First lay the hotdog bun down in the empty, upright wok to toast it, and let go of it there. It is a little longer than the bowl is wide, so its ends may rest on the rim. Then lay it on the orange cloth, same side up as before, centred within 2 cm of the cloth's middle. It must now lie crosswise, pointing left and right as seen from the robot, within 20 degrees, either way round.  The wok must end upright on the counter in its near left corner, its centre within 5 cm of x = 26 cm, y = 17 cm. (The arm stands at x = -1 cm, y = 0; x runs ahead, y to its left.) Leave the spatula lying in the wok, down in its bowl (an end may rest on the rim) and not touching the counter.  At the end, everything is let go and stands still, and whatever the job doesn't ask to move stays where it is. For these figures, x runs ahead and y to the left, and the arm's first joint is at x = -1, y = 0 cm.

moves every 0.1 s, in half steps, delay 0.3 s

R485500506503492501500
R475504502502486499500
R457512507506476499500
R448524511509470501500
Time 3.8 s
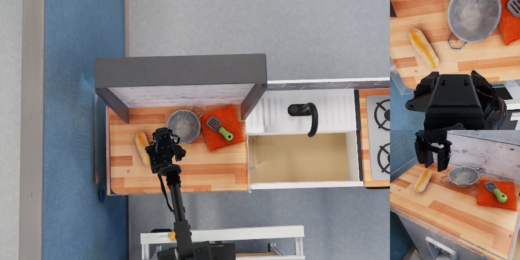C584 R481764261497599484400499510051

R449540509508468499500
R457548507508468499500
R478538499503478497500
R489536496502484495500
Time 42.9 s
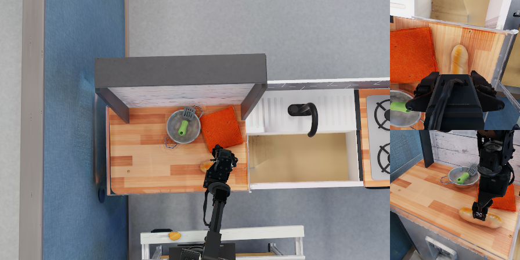C584 R517779256501600503483497599050

hold
R502514499
R504530498
R504542498
R502548499
R501536497
R499522498
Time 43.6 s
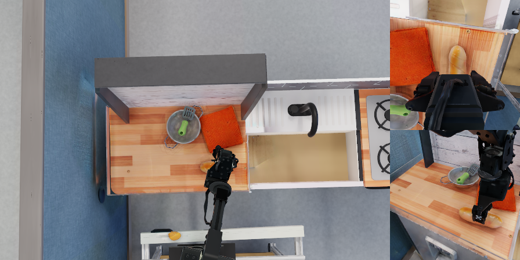C584 R517782256500600502485498599050

R500512500502500499474
R501506502502500499474
R501504502502500499485
R501502502502498499492
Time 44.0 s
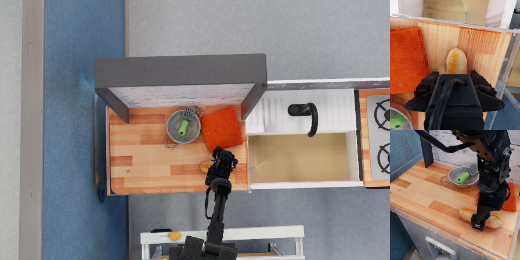C584 R517787255500600502485498599045

R501502502502498499492
R501504502502500499492
R501482508
R503462512
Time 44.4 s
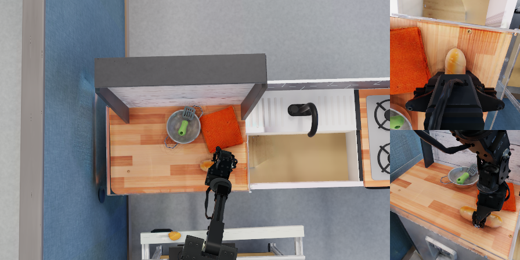C584 R517787255500600502485498599032

R505456537502506499490
R506454560502510499490
R504460566502508499490
R502480560500506500490
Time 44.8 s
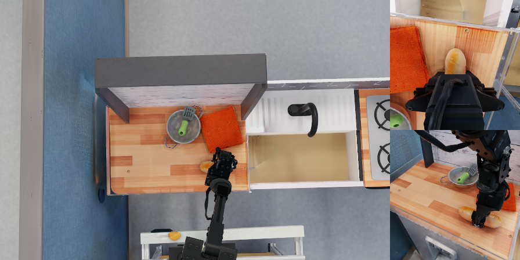C584 R517785256500600500486500599032

R501496554
R498502546498502501490
R498502536
R496500530498502501490
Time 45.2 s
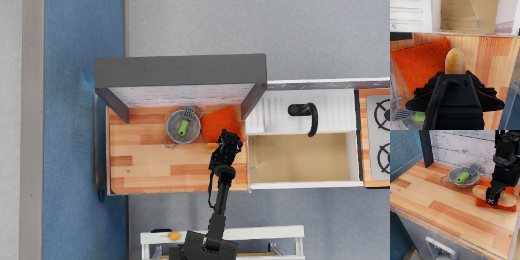C584 R520779268501600503493497600032

R495498519
R496500515
R496502515498502501490
R496502515
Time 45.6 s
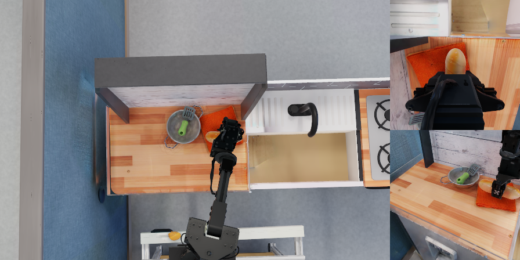C584 R521779275501600502496498600032

R496502515
R496502515498500501490
R497502512
R494500507
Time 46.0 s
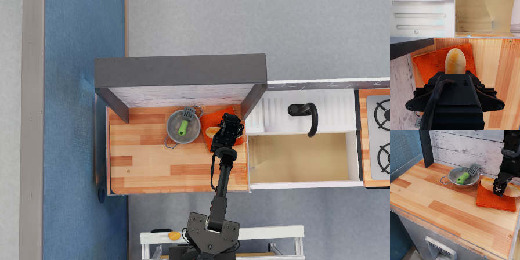C584 R521780278501600502497498600032

R494498501
R494496501
R494496501
R494496501
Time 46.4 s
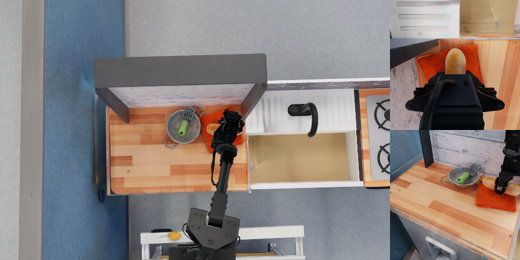C584 R522780280501600502498498600032

R496498502
hold
hold
hold
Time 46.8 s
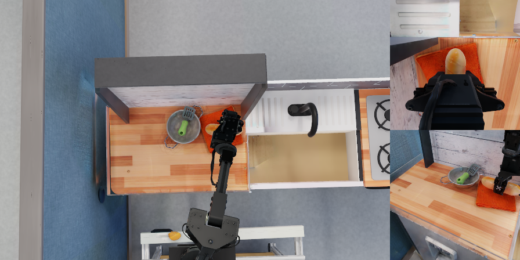C584 R521780280501600502497498600032

R498510501
R498520501
R499528503
R499532503
R499528503
R498522501
R499512503503502501514
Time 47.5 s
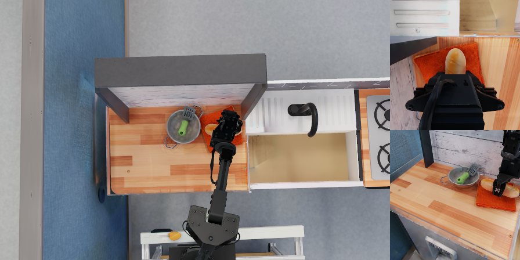C584 R521783280500600500497500600032

R501506502503502501514
R501502502502500499510
hold
hold
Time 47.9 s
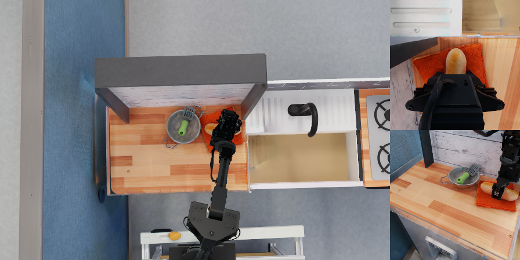C584 R520786280500600501498499600039

hold
R501484502
R500464500
R496460500505490502500
R493458499511480504500
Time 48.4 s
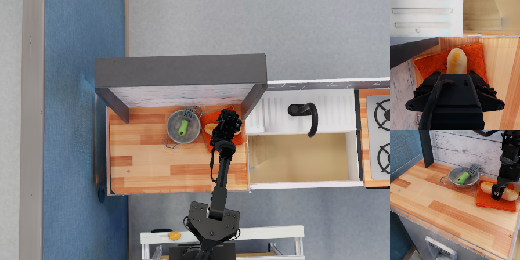C584 R520786281500600502498498600044

R488470497511472506500
R484480494513468505500
R478486490516468506482
R473488488516468506482
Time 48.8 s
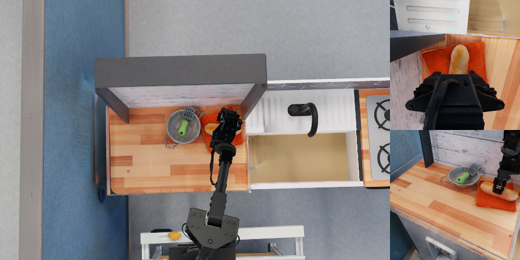C584 R519780281498600506489494599044

R463488485516468506489
R457490486514470507500
R471494488508482503500
R475496491510482502500
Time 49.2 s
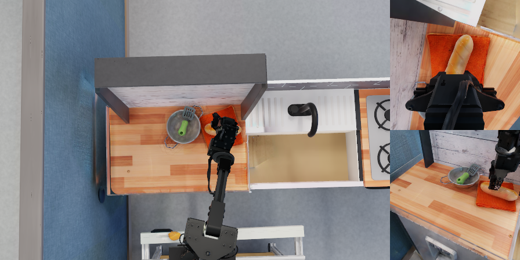C584 R515778279492599514466484593028

R475496491511476504500
R474496489509478505500
R477496492511482504500
R482498493510482502500
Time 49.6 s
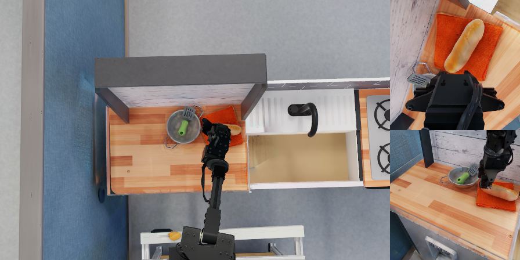C584 R509778277486597519452477585027

R484498494508482503500
R485498496508486503500
R487500495508484503500
R487500495511478504500
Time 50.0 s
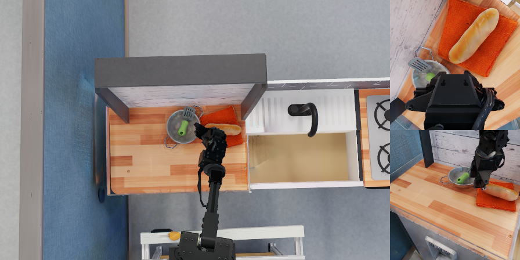C584 R504778275481596522442471576027

R492498497508486503500
hold
hold
R501496502
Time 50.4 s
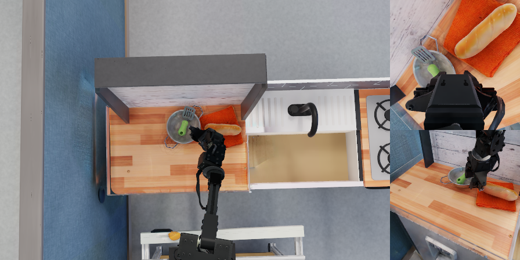C584 R502778275475594525433465566027

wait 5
R496512502
R493522505
R492530506
R488536503
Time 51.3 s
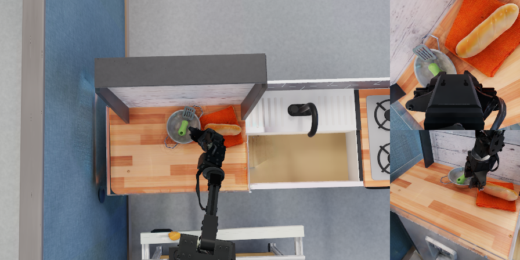C584 R501778275475593526433464565027

R490528502
R494520501
R497510499497500499473
R497508499497500499473
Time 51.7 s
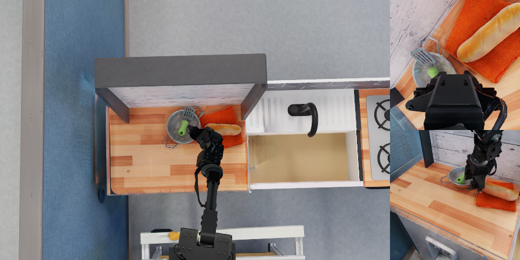C584 R500782276475593527433463565027

R498504501498498501487
R497504499498500501495
R499504498498500501495
R499504498498498501495
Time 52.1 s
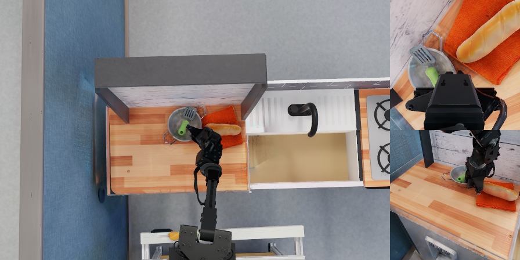C584 R500783277475593527433464565006

R495488498
R491472495498496501495
R472466481500486500495
R457466471502476499495
R442474462502474499495
R435484456502478499495
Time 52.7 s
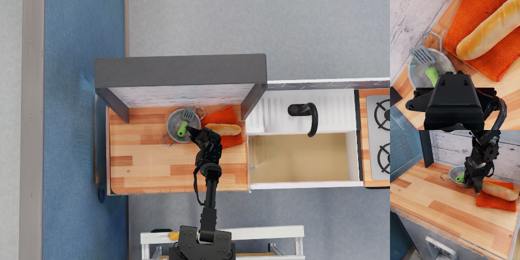C584 R499782276474593525432464564006

R438490457502480499495
R437490459502478499495
R438490461504478498495
R439492463504478500495
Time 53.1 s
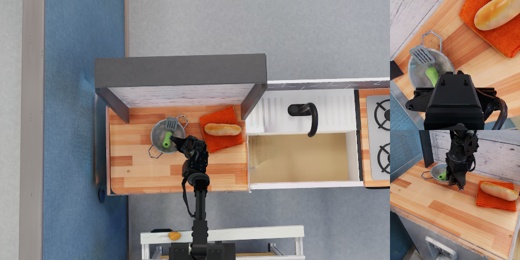C584 R488779268471594520424465555006

R460492478504486500495
R466494482503490501495
R466496482503490501495
R465496480503490501495
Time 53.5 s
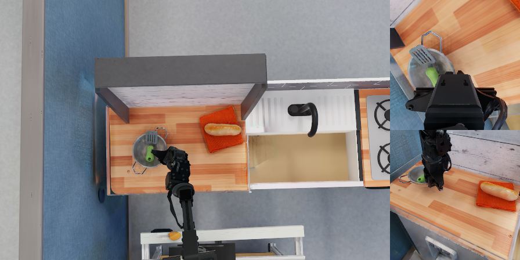C584 R477779260469594515417465543006

R471496484503492501495
R477496488503494501495
R482494493
R484496494504496500495
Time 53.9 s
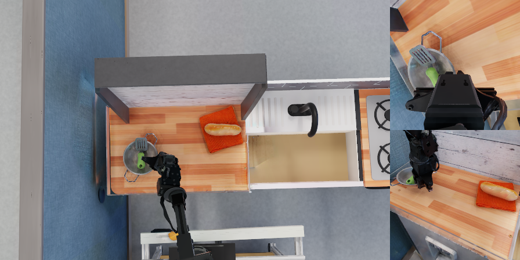C584 R471779256468594513414466537006

R486498493503494503495
R486500493503494501495
R487500495503494501495
R487500495503494501495
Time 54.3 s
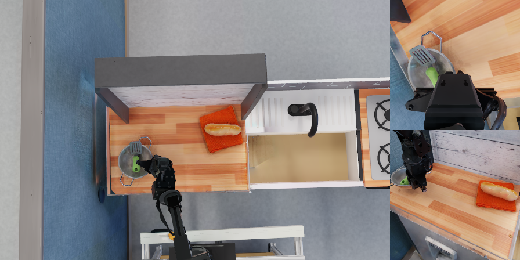C584 R468780254468594513413465535006

R493500499
hold
hold
hold
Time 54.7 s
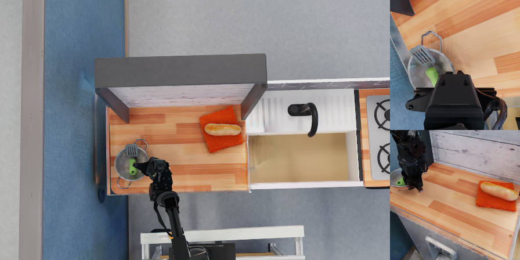C584 R466780253467594512412465531006

R500510500
R500522500
R499524498
R499520498
R500510500500500500517
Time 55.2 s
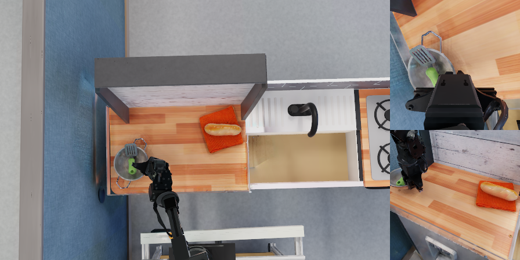C584 R466781253466593514412464530006

R500504500500500500517
R502504499499500498513
hold
hold
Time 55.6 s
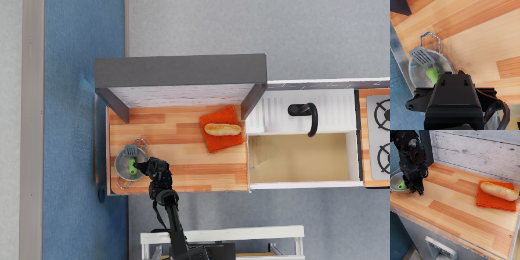C584 R465783253466593514412463530014

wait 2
R506482498
R511464495
R512434497
R513412499
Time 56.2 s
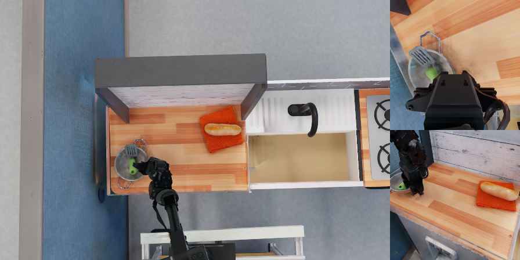C584 R466784253467593514412464531021

R509422501503500501530
R508440503503500503530
R505468502503500501517
R505486502
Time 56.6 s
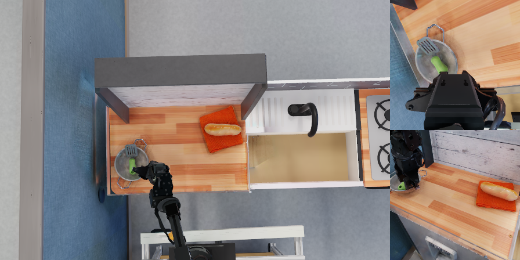C584 R467773250467594510411466530027

R505494502
R504496500
R504496500
R504496500
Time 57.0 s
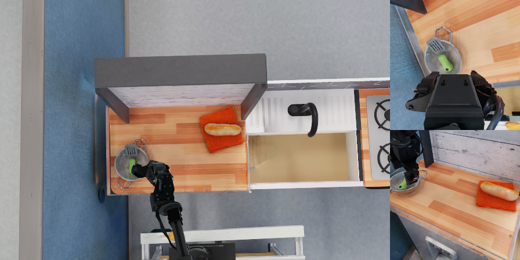C584 R467768250466593512411464529050

R503496501
hold
hold
hold
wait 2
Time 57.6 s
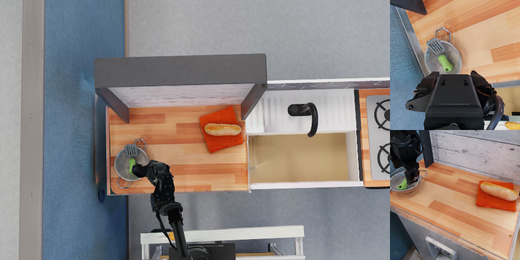C584 R468768251466593512411464529050

hold
hold
hold
hold
